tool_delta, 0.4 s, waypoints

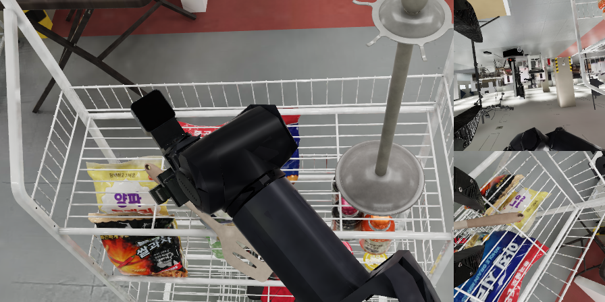R -197 798 435, -32 84 44, 81 0 58, 56. L -182 775 30, 100 2 3, 2 -99 -11, 94. Camera 885, -12 85 51, 99 14 0

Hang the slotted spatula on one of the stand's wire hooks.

R479501547499499501499
